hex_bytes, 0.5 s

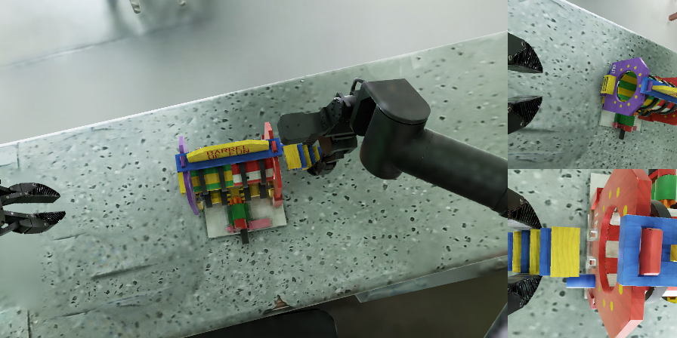R 122 956 344, -24 97 -2, -22 -4 97, 50. L -352 806 197, 52 82 23, 40 0 -91, 27. Camera 1018, 0 95 31, 100 0 0

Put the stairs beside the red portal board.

87D7A281C84E81387DEF0800800800800800800BAF
